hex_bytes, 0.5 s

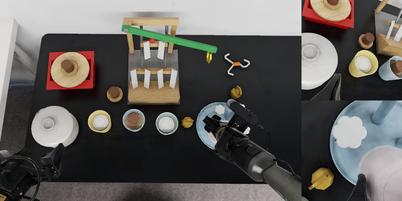R 228 714 116, 23 93 29, 77 1 -63, 62. L -253 559 42, 21 65 73, 93 -36 4, 100. Camera 859, 0 96 28, 100 0 0

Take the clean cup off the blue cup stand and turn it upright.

8E97FA56A8137F781D8118DAA2184E6736365E0000
